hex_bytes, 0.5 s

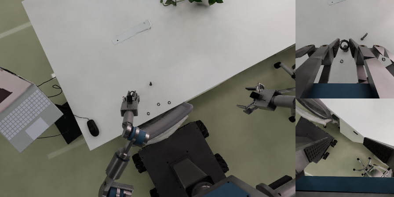R 486 974 149, -14 97 21, 46 -12 88, 93. L -101 1073 190, -2 80 59, 100 -1 4, 28. Camera 1205, -1 99 15, 100 1 0

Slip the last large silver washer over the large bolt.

80080080080080080000773F84793E8097FF7FDBF7
